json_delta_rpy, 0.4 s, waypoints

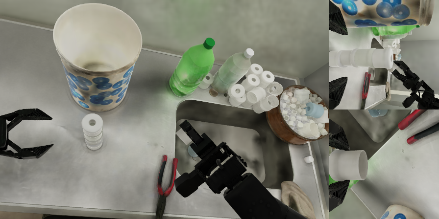R 433 -253 281, 66 12 -74, 41 78 48, 55. L 374 152 268, 26 -95 -18, -96 -27 0, 78. Camera 163 -4 984, 42 -20 -89, 6 -97 25

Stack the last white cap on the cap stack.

{"right": {"position": {"x": -16.6, "y": 80.8, "z": 53.4}, "rotation": {"roll": -8.2, "pitch": -20.4, "yaw": 24.7}, "grip": 0.46}, "left": {"position": {"x": -0.1, "y": -0.2, "z": -0.2}}}
